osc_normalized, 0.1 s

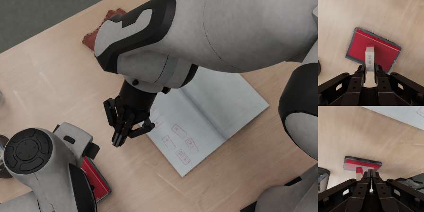R 327 11 90, -35 61 -71, -87 -50 0, 1. L 289 149 79, 3 2 -100, -83 -56 -4, 14. Camera 81 40 928, 30 -16 -94, -48 -88 0

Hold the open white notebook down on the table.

[0.000, -0.001, -0.003, 0.000, 0.000, 0.000, 1.00, -0.004, 0.000, -0.011, 0.000, 0.000, 0.000, 1.00]
